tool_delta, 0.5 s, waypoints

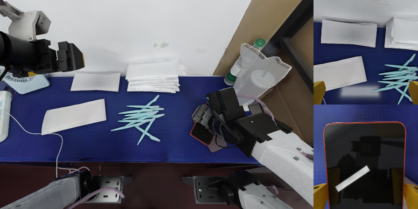R 204 482 177, 12 89 43, 83 15 -54, 84. L -255 264 253, 9 85 52, 99 -13 5, 94. Camera 540, 0 89 46, 100 0 0

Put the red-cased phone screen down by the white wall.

R497426463560489541487 L498584553441504447500
